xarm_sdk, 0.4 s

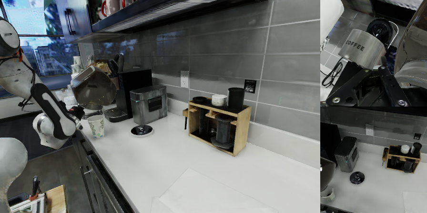R 375 516 219, 72 49 48, 26 -84 48, 26. Camera 228 -463 445, 51 79 -34, 83 -56 -6
arm.set_servo_cartesian([375.3, 515.7, 218.7, 44.5, -47.2, 161.3])
arm.set_gripper_position(256)

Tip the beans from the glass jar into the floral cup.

arm.set_servo_cartesian([377.5, 517.2, 217.2, 44.0, -47.5, 161.5])
arm.set_gripper_position(1)
